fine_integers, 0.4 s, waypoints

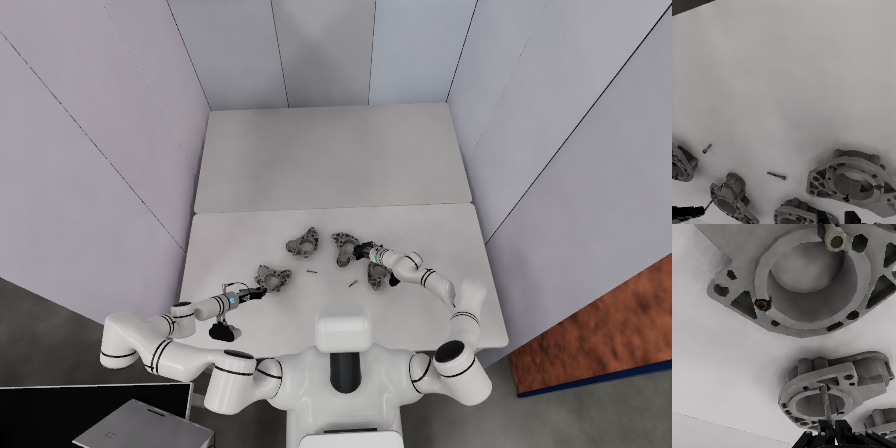R 501 -70 83, 53 42 -73, -62 78 0, 8. L 326 270 143, 47 -48 -74, 26 88 -40, 19. Camera -110 17 1386, 48 -1 -88, -3 -100 -1
50129,-7017,8326,-7935,22799,3125,823,32567,27010,14280,1934,25054,-6331,1891

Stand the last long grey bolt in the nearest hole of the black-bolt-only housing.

50147,-7055,7906,-7934,22804,3122,0,32558,26997,14274,1930,25061,-6323,1976
